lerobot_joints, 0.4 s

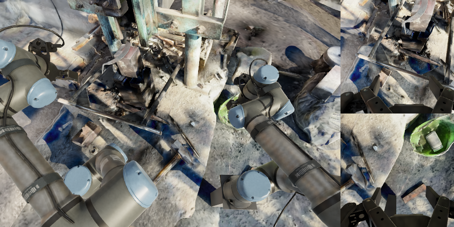R joints -67 -68 -129 -66 89 9, 369 -352 412, 12 3 -99, 24 -97 0, 82. L joints -45 -54 -112 -85 70 41, 372 421 622, 45 -2 -89, 0 -100 2, 88. Camera -128 -26 1249, 48 1 -88, 2 -100 0
{"right_j1.pos": -67.1, "right_j2.pos": -67.6, "right_j3.pos": -129.1, "right_j4.pos": -66.3, "right_j5.pos": 89.0, "right_j6.pos": 8.6, "right_grip.pos": 93, "left_j1.pos": -44.9, "left_j2.pos": -54.0, "left_j3.pos": -111.6, "left_j4.pos": -85.2, "left_j5.pos": 70.4, "left_j6.pos": 41.3, "left_grip.pos": 100}

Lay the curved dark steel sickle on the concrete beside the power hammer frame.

{"right_j1.pos": -73.8, "right_j2.pos": -64.6, "right_j3.pos": -123.2, "right_j4.pos": -74.4, "right_j5.pos": 89.4, "right_j6.pos": 4.7, "right_grip.pos": 100, "left_j1.pos": -44.9, "left_j2.pos": -54.0, "left_j3.pos": -111.6, "left_j4.pos": -85.2, "left_j5.pos": 70.4, "left_j6.pos": 41.3, "left_grip.pos": 100}
